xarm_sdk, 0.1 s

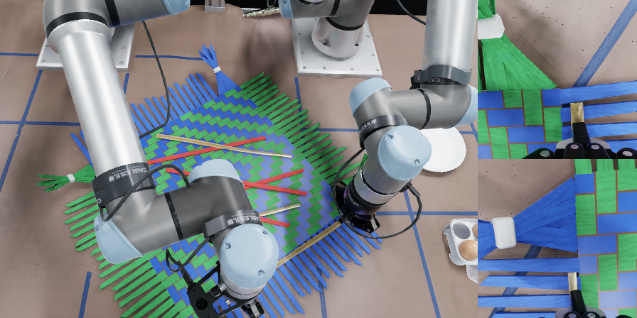R 738 58 19, 0 -1 -100, -84 -54 0, 0. L 574 306 21, 0 0 -100, 84 54 0, 1. Camera 870 14 802, -50 6 -87, 1 100 6
right.set_servo_cartesian([737.5, 58.1, 19.4, 179.7, -0.2, -57.3])
right.set_gripper_position(0)
left.set_servo_cartesian([574.0, 306.4, 21.4, -179.8, -0.1, 122.8])
left.set_gripper_position(5)

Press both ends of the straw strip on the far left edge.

right.set_servo_cartesian([740.0, 58.2, 37.0, 180.7, -0.1, -57.5])
right.set_gripper_position(266)
left.set_servo_cartesian([578.4, 305.4, 38.3, -181.4, 0.7, 122.6])
left.set_gripper_position(262)
